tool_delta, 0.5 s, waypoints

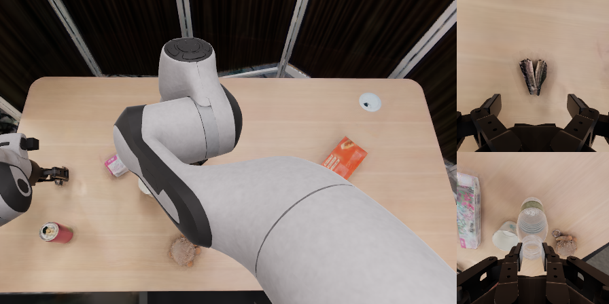R -101 657 238, -15 97 -17, 73 0 -68, 26. L -499 823 237, -2 99 15, 99 0 14, 85. Camera 890, 1 93 37, 100 -2 0

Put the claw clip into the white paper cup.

R499500494500500499499 L496500526500501501460
